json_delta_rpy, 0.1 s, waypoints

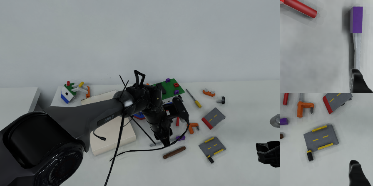R 230 -273 172, 60 4 -80, 8 -100 0, 32. L 334 -37 57, 6 -29 -95, -98 -20 -1, 22. Camera 37 36 585, 68 1 -73, -1 -100 -3

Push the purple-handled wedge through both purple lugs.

{"right": {"position": {"x": 0.0, "y": 0.2, "z": 0.0}, "rotation": {"roll": -0.2, "pitch": -0.3, "yaw": 0.2}}, "left": {"position": {"x": -1.4, "y": -4.6, "z": -17.4}, "rotation": {"roll": 0.1, "pitch": 0.2, "yaw": -0.4}}}
